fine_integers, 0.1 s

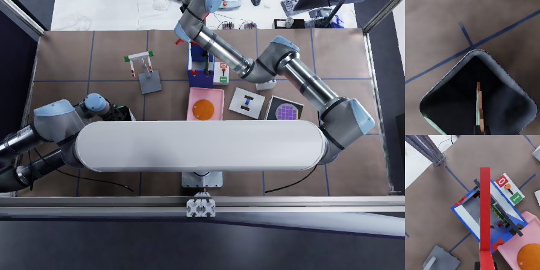R 648 33 535, -1 0 -100, -68 -73 1, 14. L 246 485 307, 6 12 -99, -88 47 0, 5. Camera -141 -15 1607, 21 1 -98, -1 -100 -1
64805,3276,53504,29192,-11483,-84,1389,24579,48501,30654,-15606,25925,1011,509

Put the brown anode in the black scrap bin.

64796,3278,53515,29189,-11496,-85,0,24408,48901,28274,-15703,26097,933,3
